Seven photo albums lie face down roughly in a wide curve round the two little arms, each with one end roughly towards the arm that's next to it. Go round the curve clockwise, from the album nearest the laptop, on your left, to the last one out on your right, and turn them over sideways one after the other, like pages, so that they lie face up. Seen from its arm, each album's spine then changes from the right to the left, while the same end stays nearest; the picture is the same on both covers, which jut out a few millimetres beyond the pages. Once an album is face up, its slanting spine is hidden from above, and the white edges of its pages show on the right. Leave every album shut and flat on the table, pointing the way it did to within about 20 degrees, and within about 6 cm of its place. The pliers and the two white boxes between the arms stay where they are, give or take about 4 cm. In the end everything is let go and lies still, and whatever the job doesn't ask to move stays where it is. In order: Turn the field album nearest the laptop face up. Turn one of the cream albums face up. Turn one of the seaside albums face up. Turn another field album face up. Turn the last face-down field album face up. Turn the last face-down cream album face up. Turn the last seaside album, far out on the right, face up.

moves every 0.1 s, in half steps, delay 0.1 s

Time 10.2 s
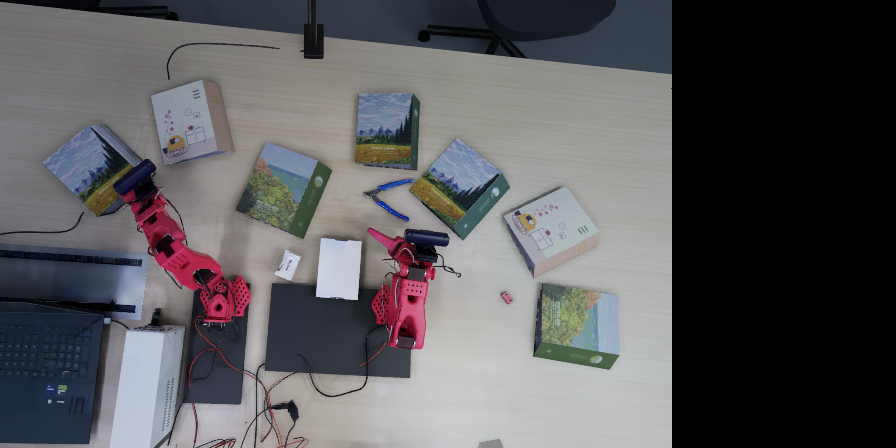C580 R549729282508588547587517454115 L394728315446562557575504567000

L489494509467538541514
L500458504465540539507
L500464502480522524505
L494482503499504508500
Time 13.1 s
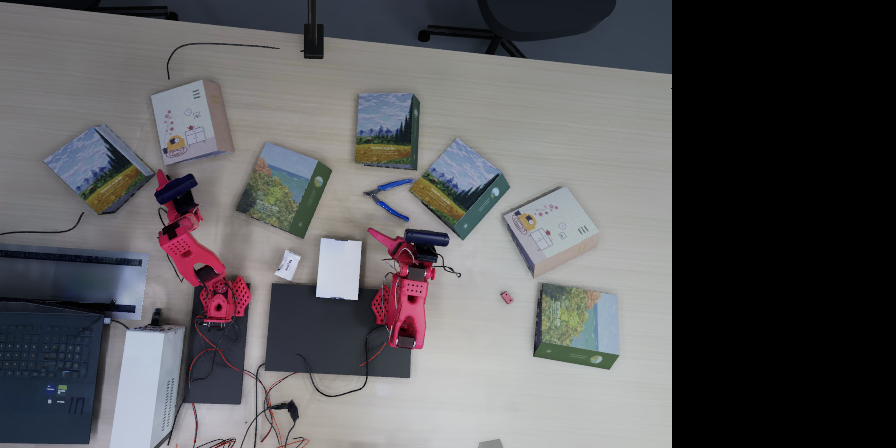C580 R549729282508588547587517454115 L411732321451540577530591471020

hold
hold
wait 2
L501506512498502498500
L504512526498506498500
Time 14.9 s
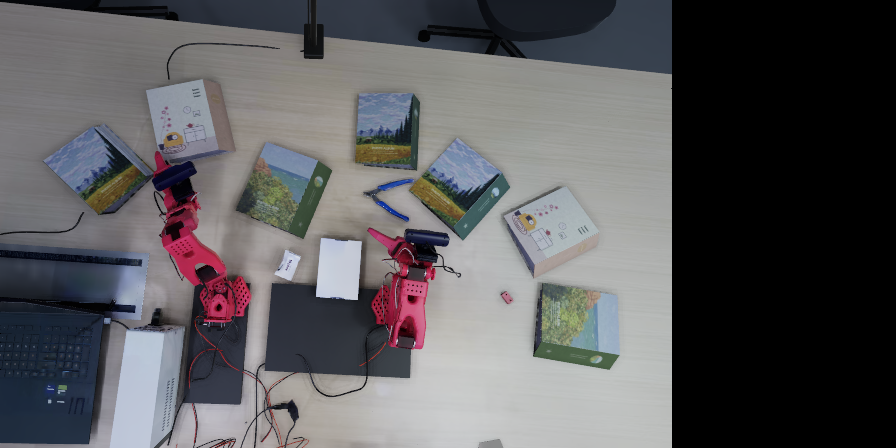C580 R549729282508588547587517454115 L412724329454530583516595474020

L511512507509502491500
L529506508502508496500
L543502512500514498500
L547504514500516498500
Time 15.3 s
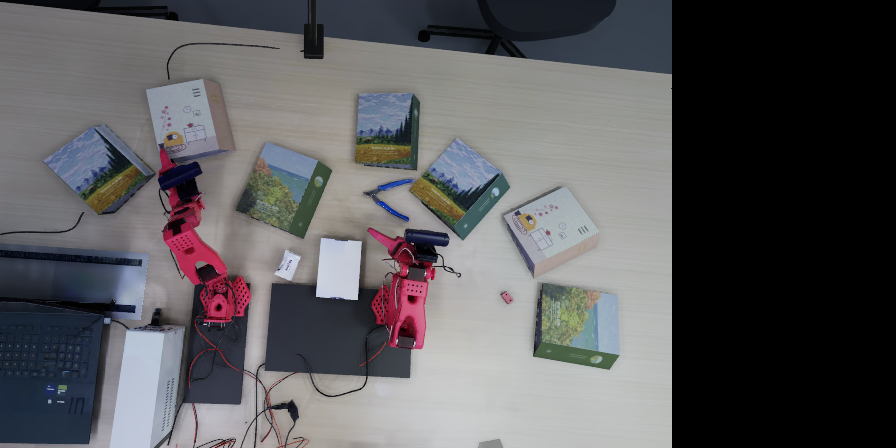C580 R549729282508588547587517454115 L415725331457527586517596478020

L537506509500512496500
L520504502500506496500
L508504497500502498481
L504504496498500498481
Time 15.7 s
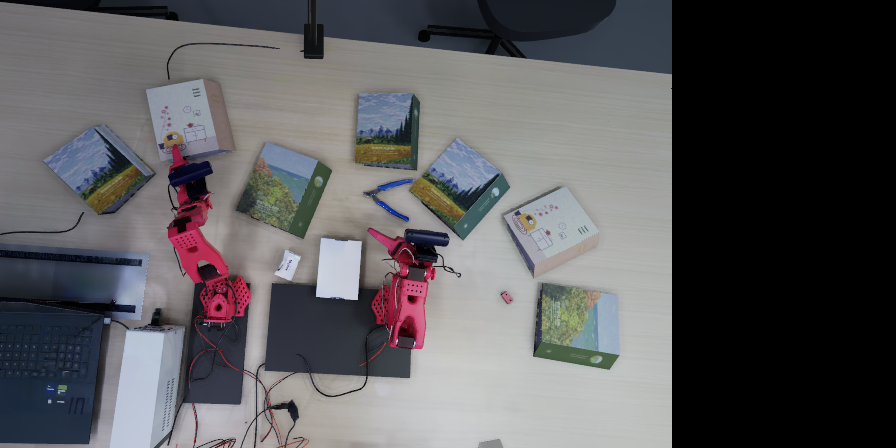C580 R549729282508588547587517454115 L421724334464526590515596478016

L502504496498500496489
L502504496
L500506496
L500506496
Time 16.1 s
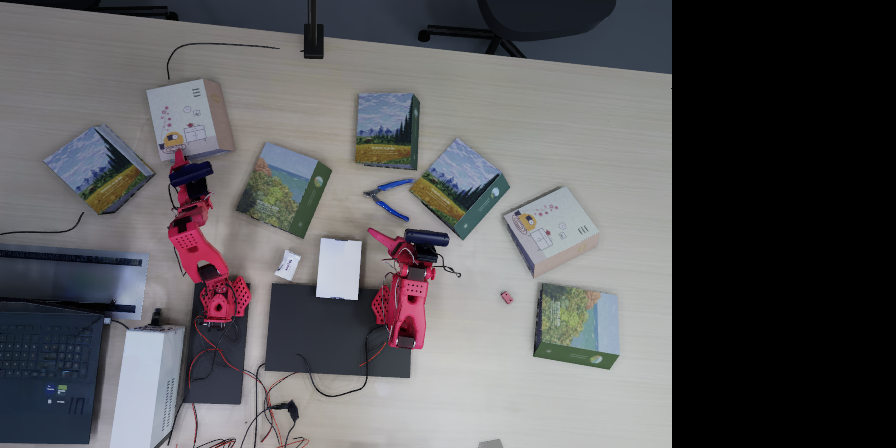C580 R549729282508588547587517454115 L421724334464525590515597479004

L502504496
L502504496
L500504498
hold
hold
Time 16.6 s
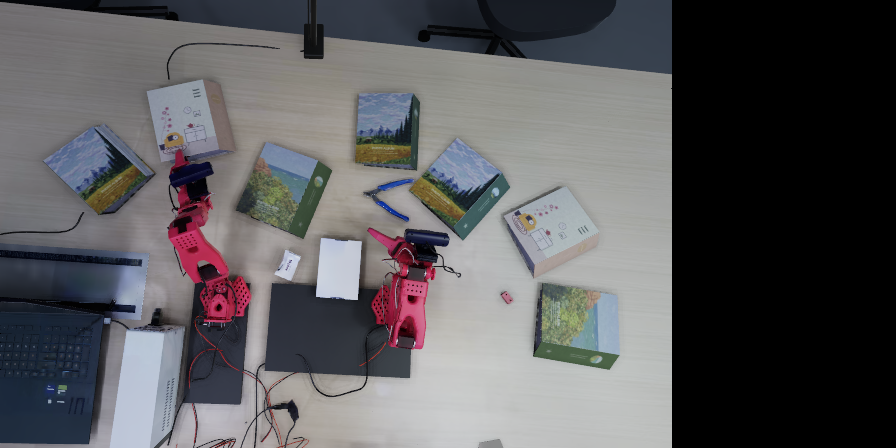C580 R549729282508588547587517454115 L421724334464525590515597479004

L498482498516494481497
L494460497537488461497
L504456504538488447497
L511456513535492439497
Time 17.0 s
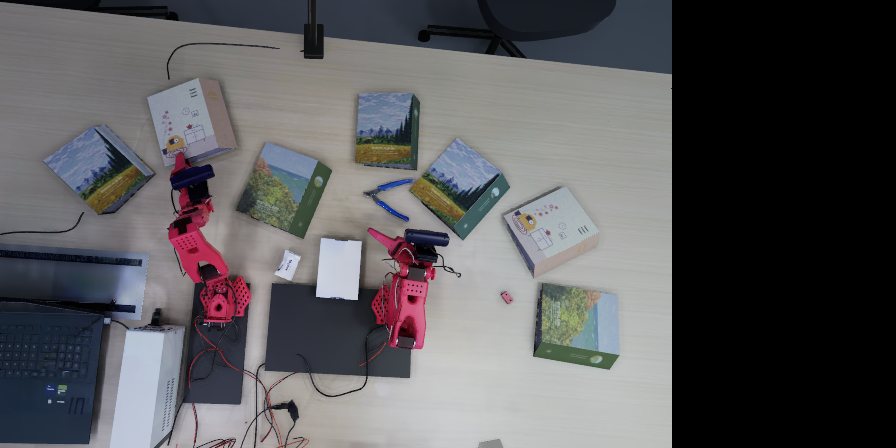C580 R549729282508588547587517454115 L422724332464525590538592490004

L532466523532498431498
L551480532532504425498
L567486534529508419498
L573488534525508414498
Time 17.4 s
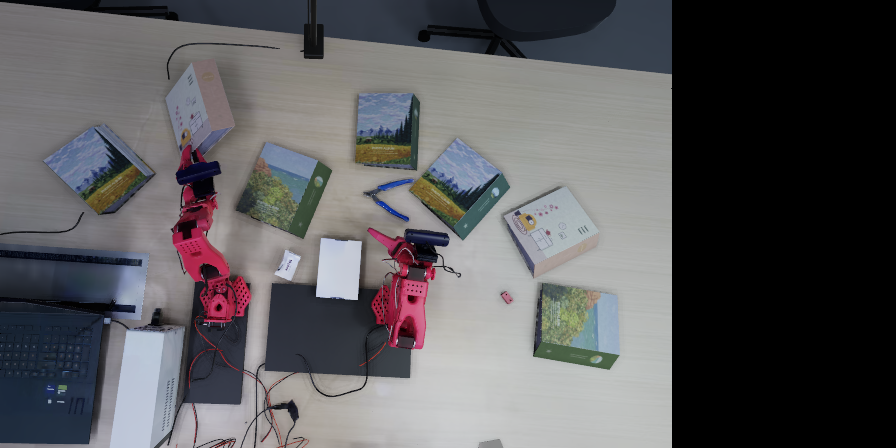C580 R549729282508588547587517454115 L428720335473523593581558508003

L567488528522506412498
L558488521520502410498
L533492513518492410498
L513496507516486412498
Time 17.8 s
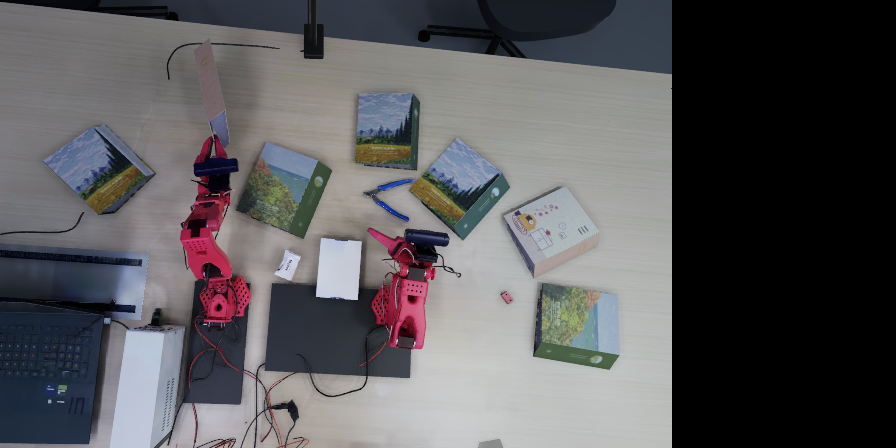C580 R549729282508588547587517454115 L440719339487522597599493515004

L495498506517482416498
L488506503515480418498
L488506505516480424498
L492508505514482429498
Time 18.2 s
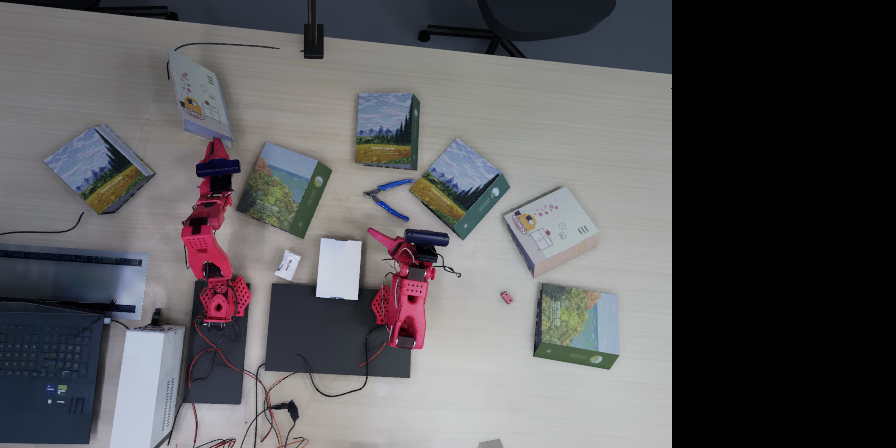C580 R549729282508588547587517454115 L440722339488523597572435525003

L495508506513484437499
L495504506513486443499
L497502508514492471514
L497504508510498495505
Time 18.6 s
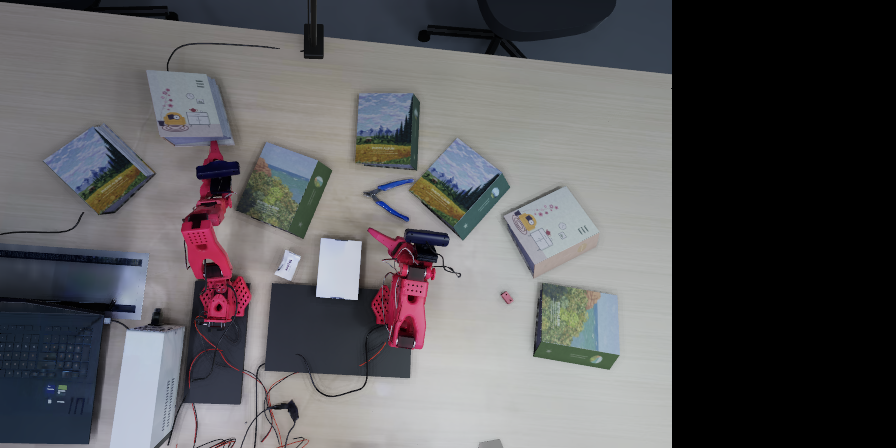C580 R549729282508588547587517454115 L439727338487524596533410528003

L497512508500500502500
L495518508494500501500
L495514508490500501500
L496518502484500499500
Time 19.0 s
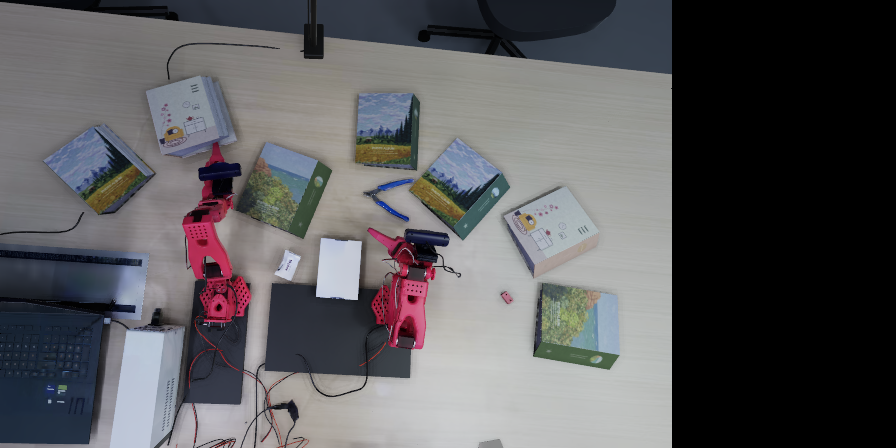C580 R549729282508588547587517454115 L439732338487529595531410532007

L499508486484500499505
L502496474486500499505
L503490464490500501500
L503486462496500500500
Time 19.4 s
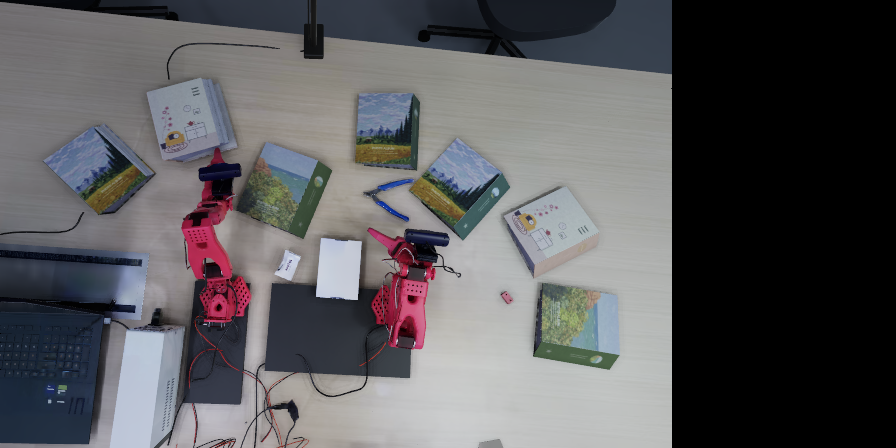C580 R549729282508588547587517454115 L440735333488542590529415544011

L498466476486514529500
L493450489475530558500
L489450511472540571495
L490466523468544571495
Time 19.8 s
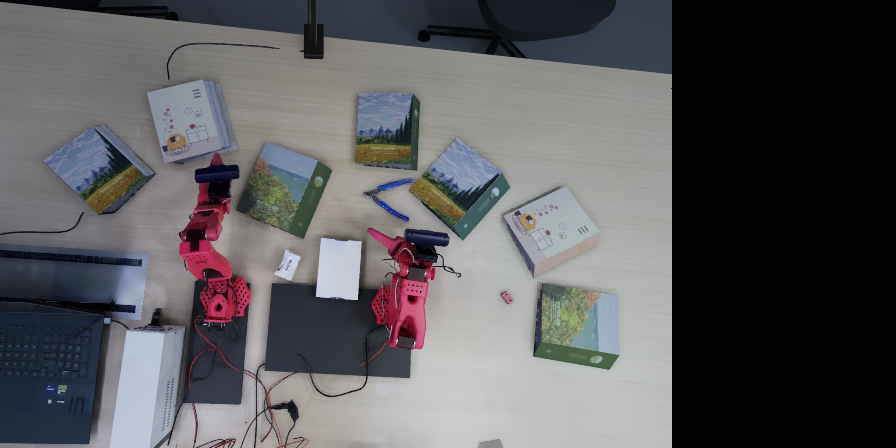C580 R549729282508588547587517454115 L440729329488553584557434549010

L488466541480548570492
L488468551490550571500
L488490543492548567500
L489506535494546565500
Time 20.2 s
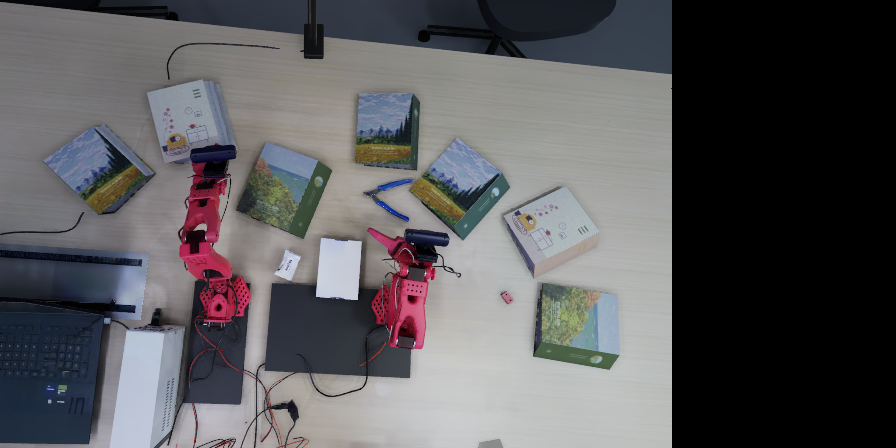C580 R549729282508588547587517454115 L439725335489561578594481528000

L488524525495542559500
L490532523499538554500
L495496512497538552514
L501456506495540553507
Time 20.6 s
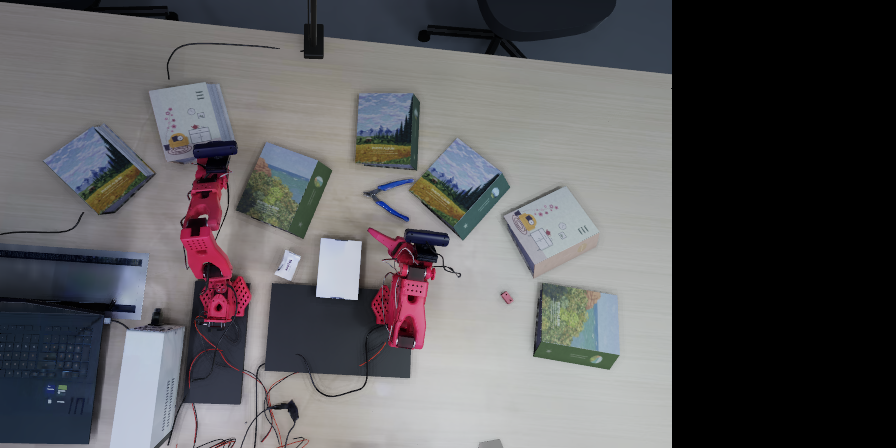C580 R549729282508588547587517454115 L439729340488561578597523497001

L498466502497522532505
L496482504503506510500
L496494502
L496496502
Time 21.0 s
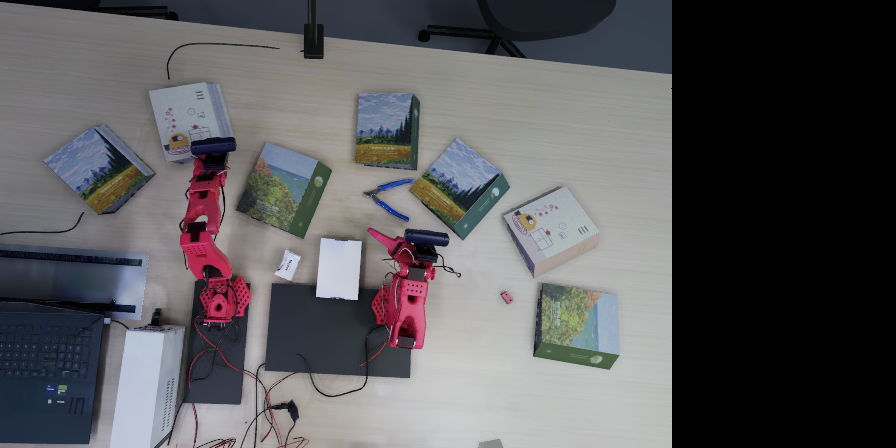C580 R549729282508588547587517454115 L439725340488561579591539484005

L496496502
L496494502
L498496502
L498496502
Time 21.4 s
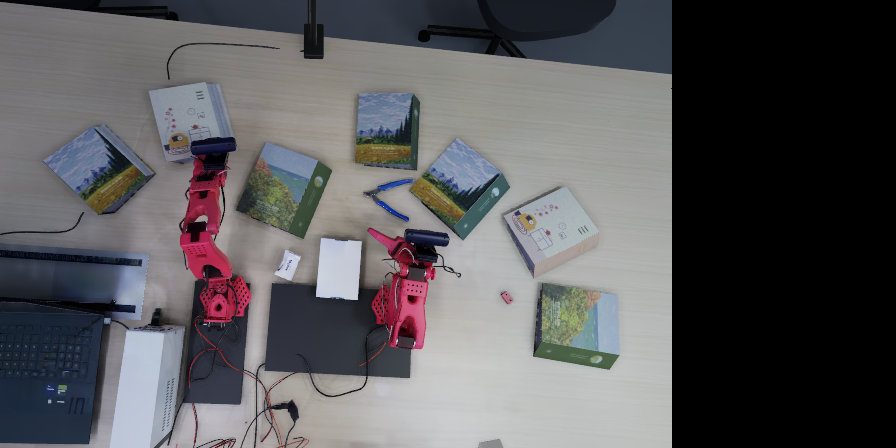C580 R549729282508588547587517454115 L439725340488561579590539483005

hold
L515484493491518517500
L533472485481538534500
L564480454481554538500
L592500426481562534500
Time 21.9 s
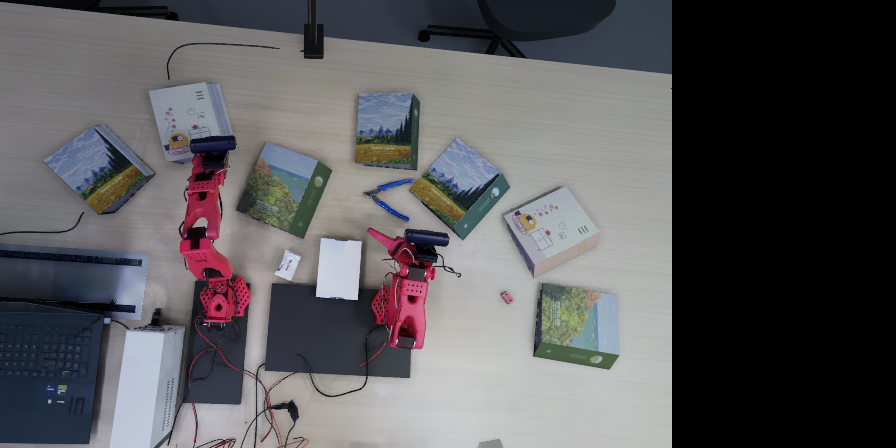C580 R549729282508588547587517454115 L442722337491565575578551465005

L590514402481564532500
L579514391484564529500
L568518382485566531500
L558520377485572533500
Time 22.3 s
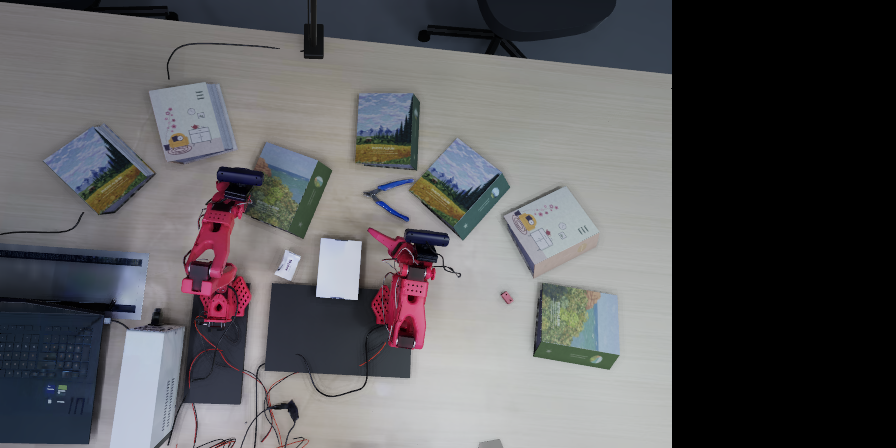C580 R549729282508588547587517454115 L460722317508573568540560430005

L540526380489572533500
L526528387491570531500
L514530429494548523500
L506528471499528514500
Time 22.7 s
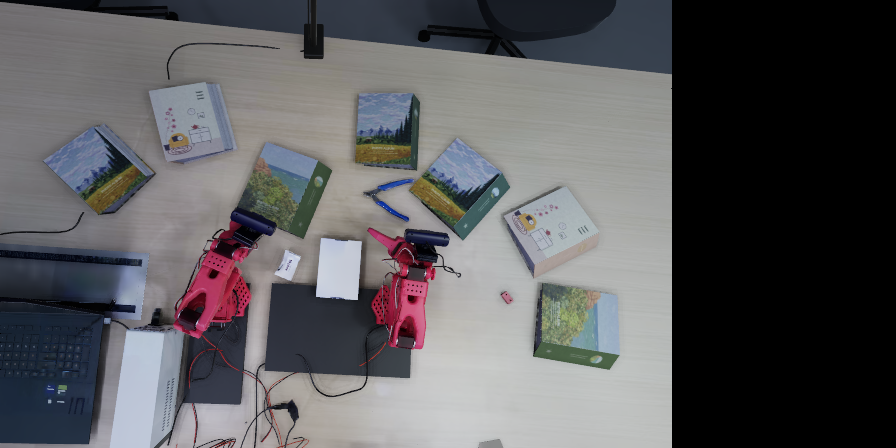C580 R549729282508588547587517454115 L467727294520581554488557419005

L503526488499516510500
L503522494500510504500
L504514496500506502500
L504506496
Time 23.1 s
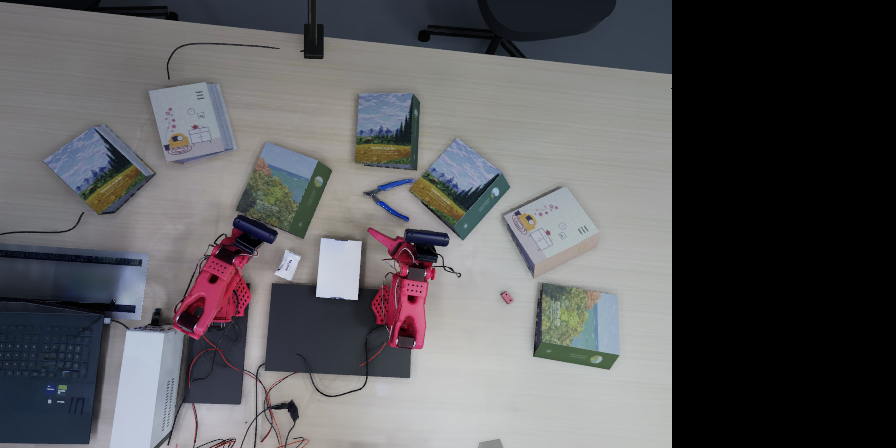C580 R549729282508588547587517454115 L468731291521583552477556421005

hold
L504502498
hold
L509502511515502493500
L516502523529502485500
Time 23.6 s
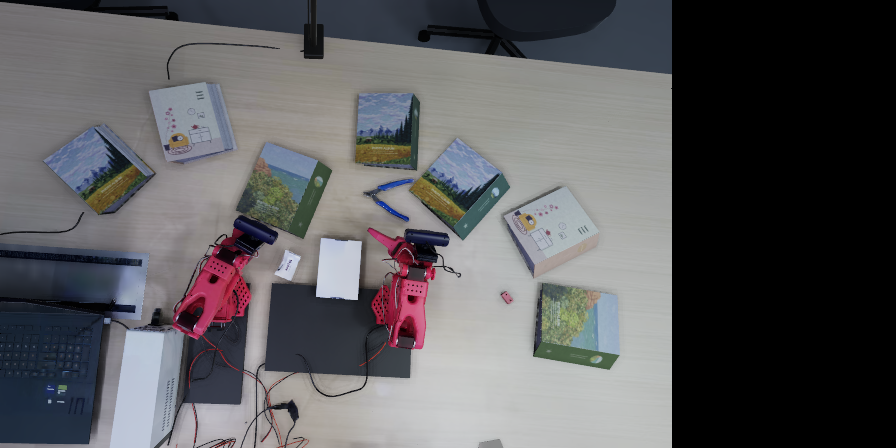C580 R549729282508588547587517454115 L468731292523581554477558422005

L516504525525502486500
L516502525517502490500
L516498527515502493500
L517494531515502493500
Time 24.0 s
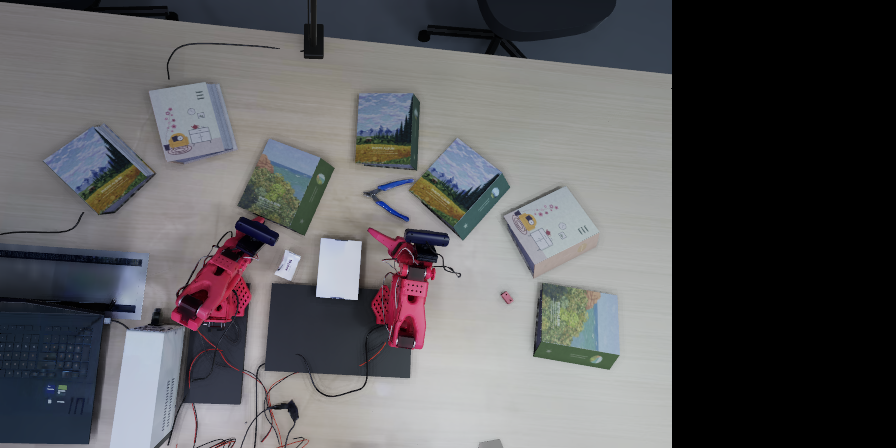C580 R549729282508588547587517454115 L471733296529571565480570432004

L519490534519502490500
L519490534521500488500
L514490523513500493500
L507492511508500495500
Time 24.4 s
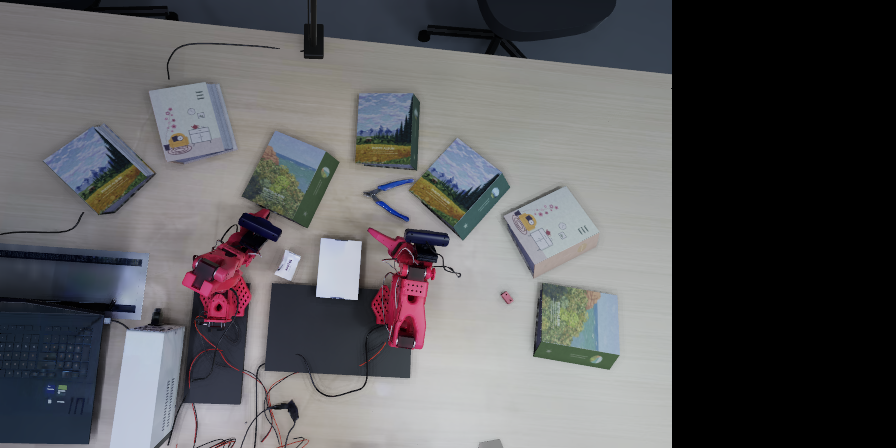C580 R549729282508588547587517454115 L473733301532563571483577439004

L492494501498496500508
L478490496494490503508
L460492505496480502518
L449498516500470500514
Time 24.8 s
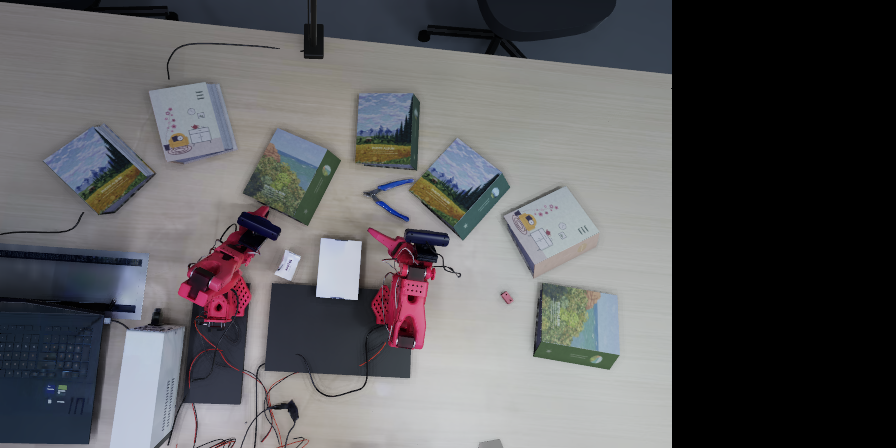C580 R549729282508588547587517454115 L472731302529563572485577438013

L432502522502460500526
L418502525504452500519
L449502514502470498512
L484500505500492500500
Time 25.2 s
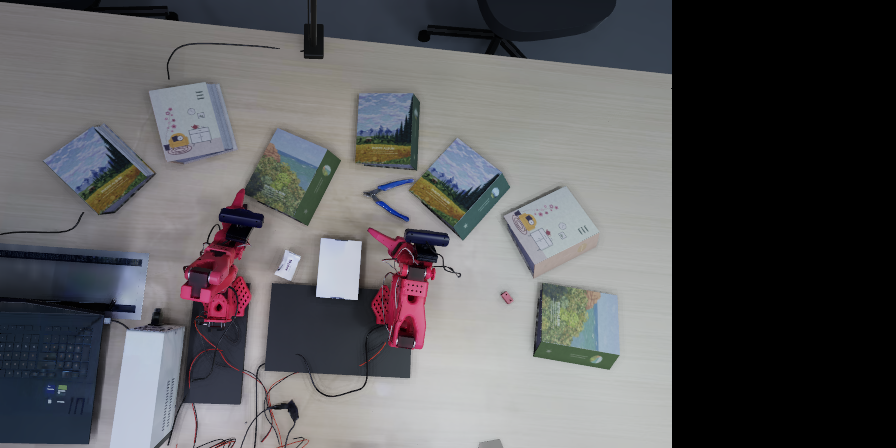C580 R549729282508588547587517454115 L458732305509563577502577436040

L499496506
L498496504
L498496504
L498496504
L498498504
hold
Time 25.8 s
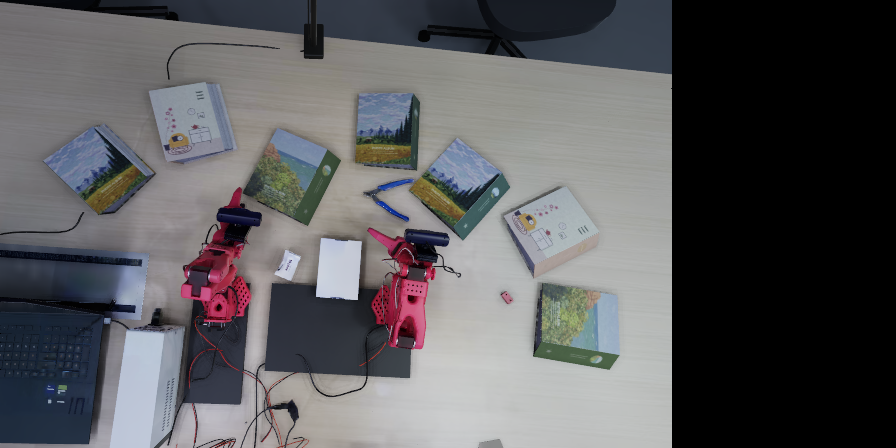C580 R549729282508588547587517454115 L458732306508563577503577437041

hold
hold
hold
L501508512502498498481
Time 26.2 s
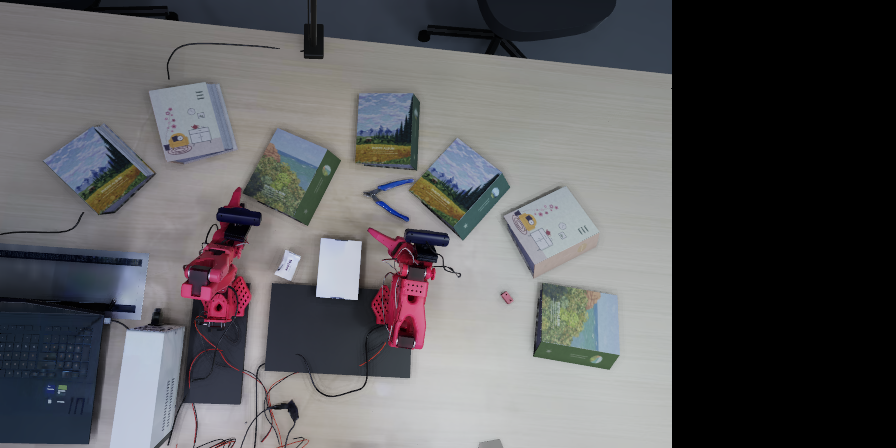C580 R549729282508588547587517454115 L457732306508563577503577436041

L504520526502498498481
L503512530502498498486
L502506528
L502504518
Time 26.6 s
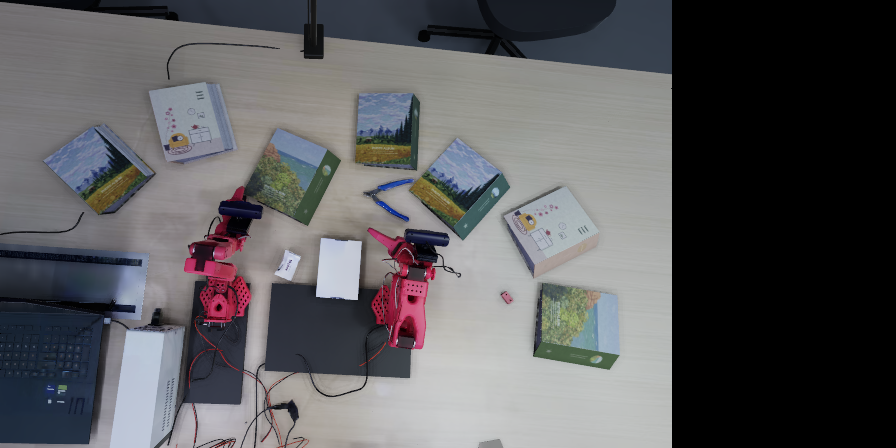C580 R549729282508588547587517454115 L458733311508560580504580440022

L501500512
L506482503514506503500
L510462499532510503500
L510454495541512505500
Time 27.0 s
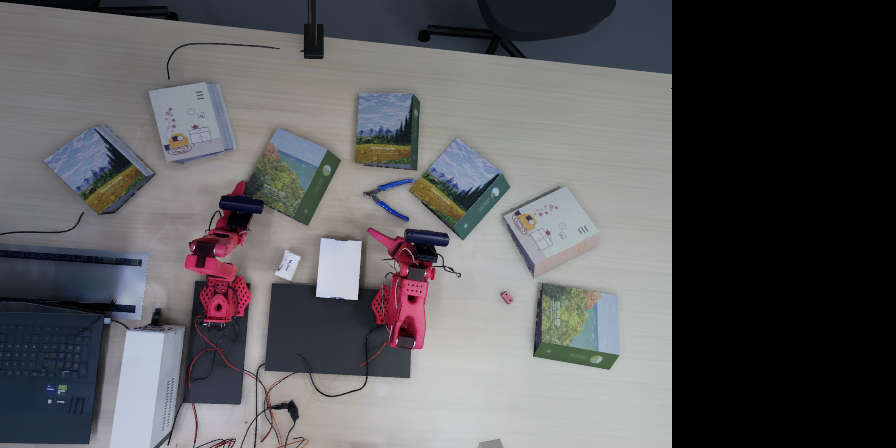C580 R549729282508588547587517454115 L458731314508556582503583444022

L510450497545510506500
L512466497530510503500
L514482495514508501500
L510510495505502494500
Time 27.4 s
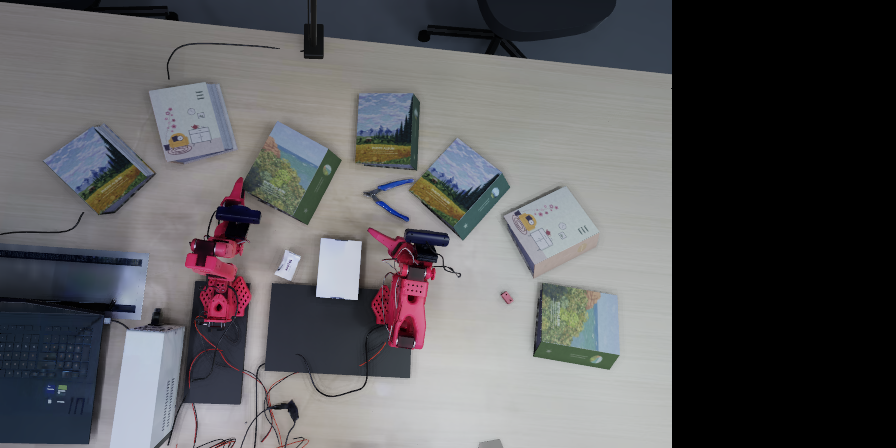C580 R549729282508588547587517454115 L459723314510534593498594466022

L502532500501496486500
L518524494497506488500
L533506487500516496500
L546502480500524498500
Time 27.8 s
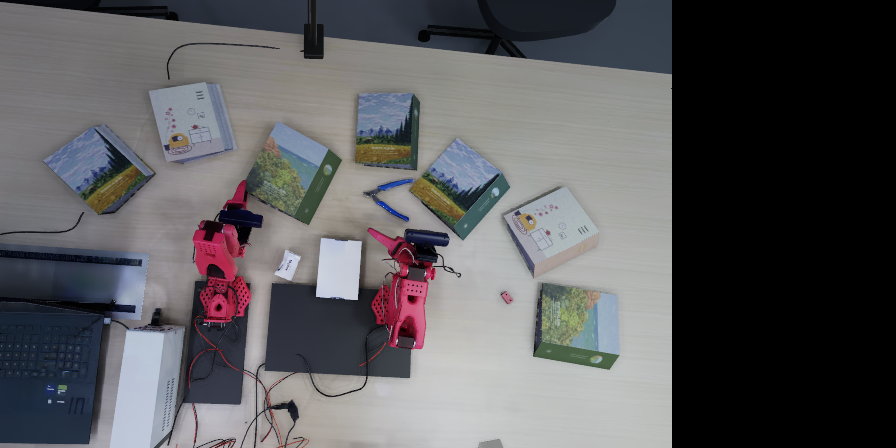C580 R549729282508588547587517454115 L461726313514531594501595469022

L552506475498526498500
L538506479496520498500
L521504486496512498500
L511504491496506498479
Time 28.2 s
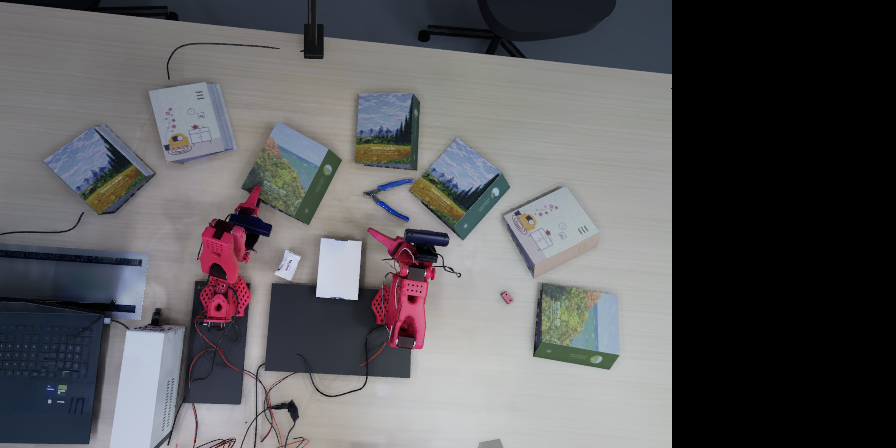C580 R549729282508588547587517454115 L469726311527530592497595470022

L507504491498504498479
L503504494498502498489
L503506494
L503506494
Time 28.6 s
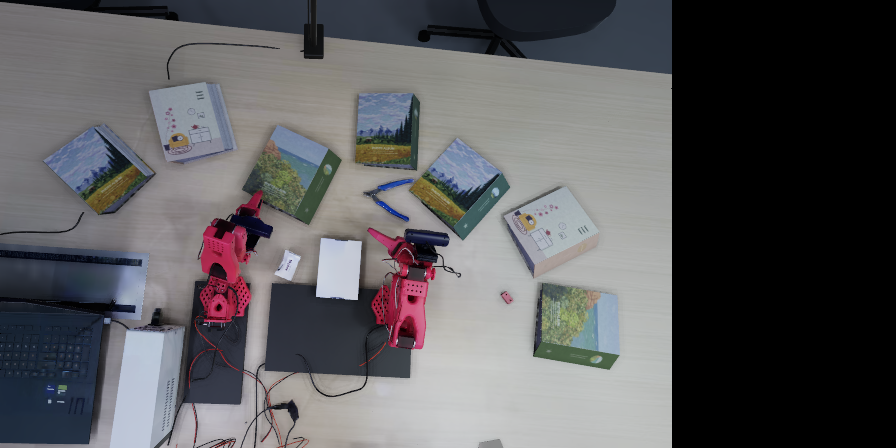C580 R549729282508588547587517454115 L470725310528528592498596472004

L503506494494502501500
L503504494
L504504496
L502504496
L502504496
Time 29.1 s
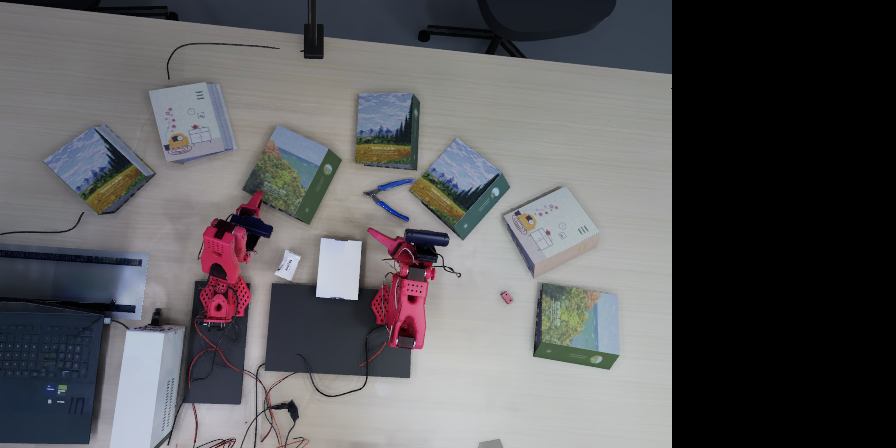C580 R549729282508588547587517454115 L470725310529528592498596472004

L502502496
L502502496
hold
hold
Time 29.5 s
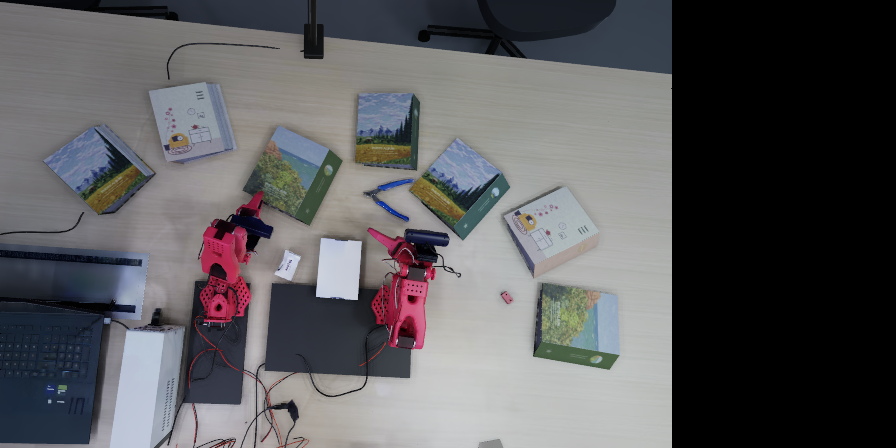C580 R549729282508588547587517454115 L470726310529528591498596471004

hold
L496478500494492476498
L494454501488484453498
L502456500485484439498
L512460503488486431497
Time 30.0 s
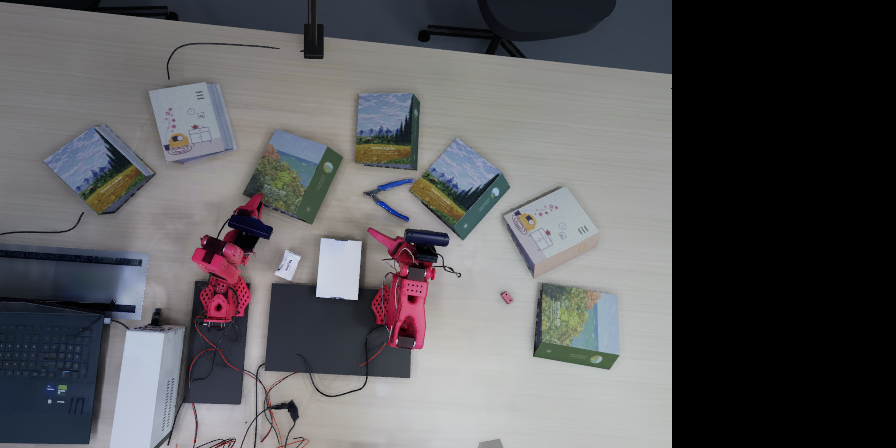C580 R549729282508588547587517454115 L470723308530534589520589460004

L530468499480492429498
L544476496470496428498
L557486487456498430498
L563490481448498432498
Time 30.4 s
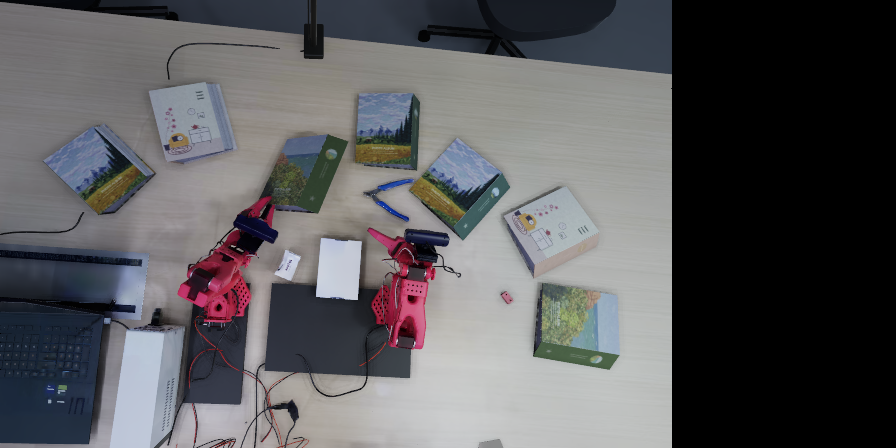C580 R549729282508588547587517454115 L476720306540538583562555445004

L558490477446494434498
L548488476446486434497
L532498481452478432497
L519504488456472428497
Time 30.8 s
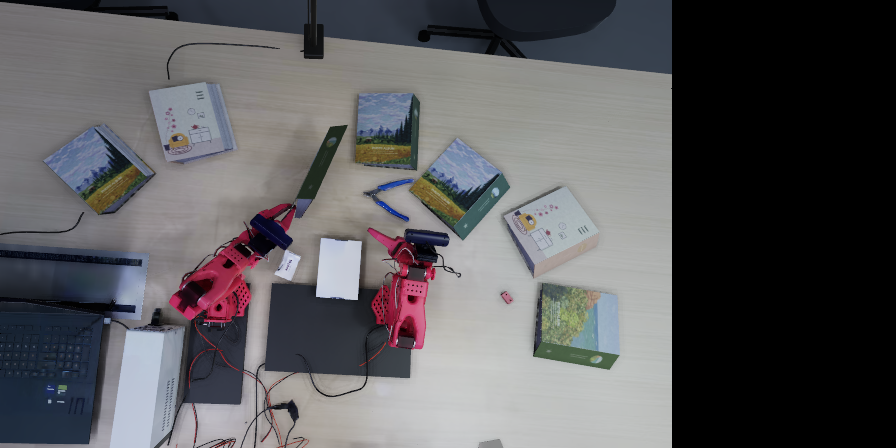C580 R549729282508588547587517454115 L487719301555544571580494441004

L509510493460470427497
L509514493464472429497
L510516497468476431498
L510516499472480430498
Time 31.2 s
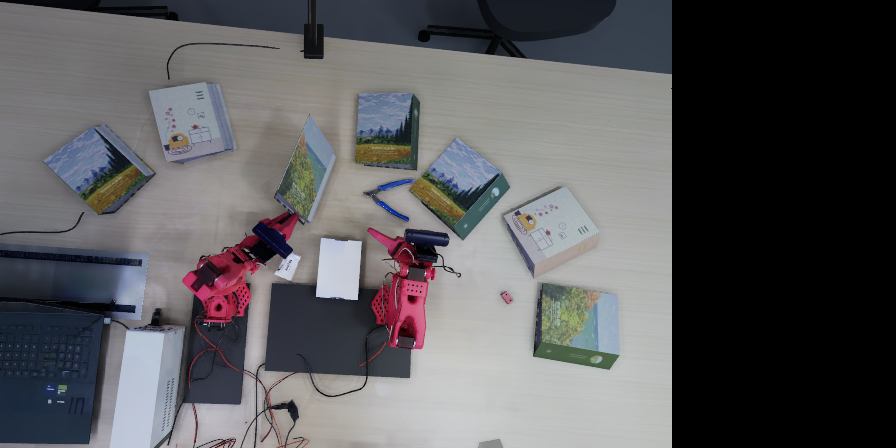C580 R549729282508588547587517454115 L488724298561538570573438470003

L512502501473482440498
L517486507473484444499
L513490509487492469514
L509496511503498488506
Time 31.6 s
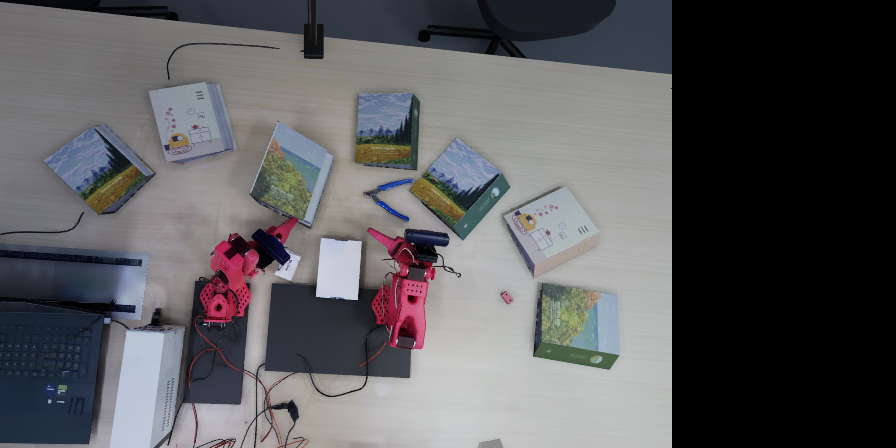C580 R549729282508588547587517454115 L489728296564534569548413498003

L507508511504498498505
L507516513502498500500
L507514513502498500500
L505512514502498500500
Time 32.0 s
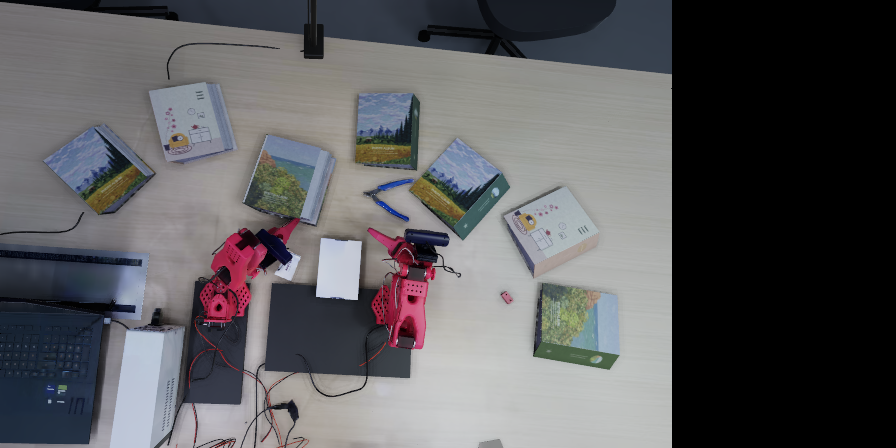C580 R549729282508588547587517454115 L488733295563541566552414503008

L494500501485498515500
L488490495472498528500
L481490488472498527500
L470492475480498520500
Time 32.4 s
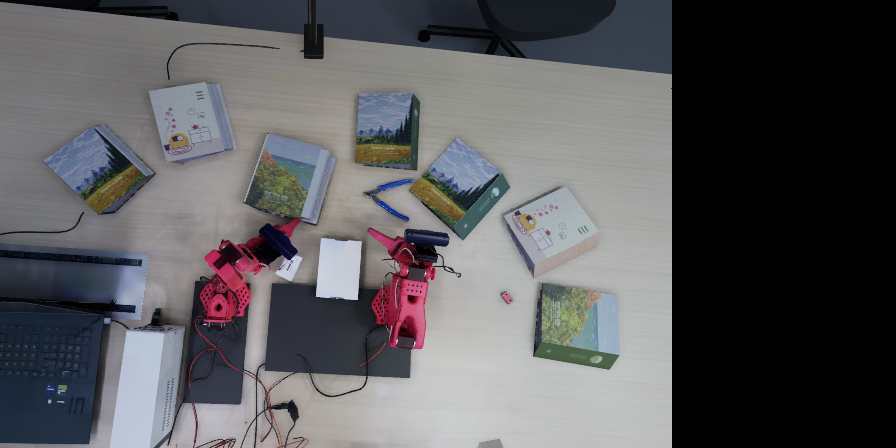C580 R549729282508588547587517454115 L488733294557555560561422513011

L461490465487498513500
L477468486518518521500
L490450503543540530500
L509448529562554541500
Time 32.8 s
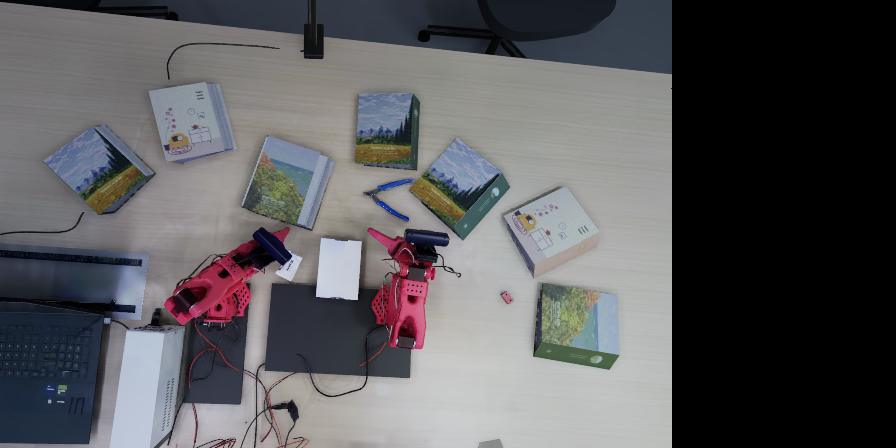C580 R549729282508588547587517454115 L482732288550568554574435513009

L524454550570560546500
L536460565564550541492
L534468567560544541492
L525482558556542539500
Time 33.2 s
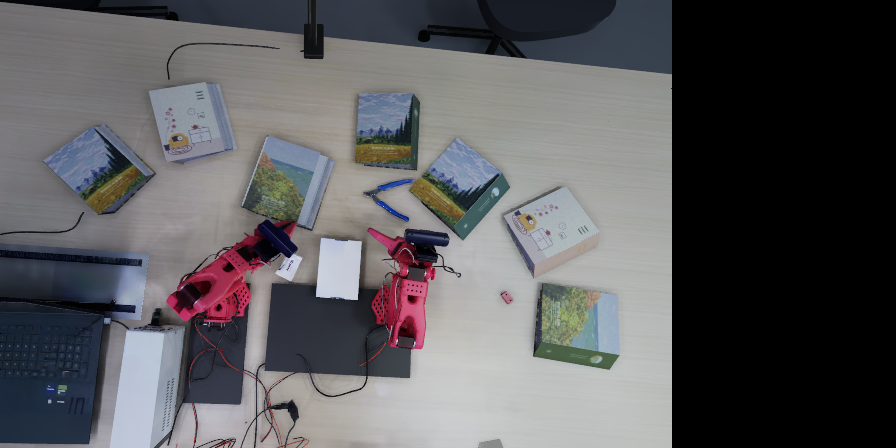C580 R549729282508588547587517454115 L486728294551565556585471456002

L516496547549538538500
L509514535545534536500
L507524532543532532500
L506488522541534535514
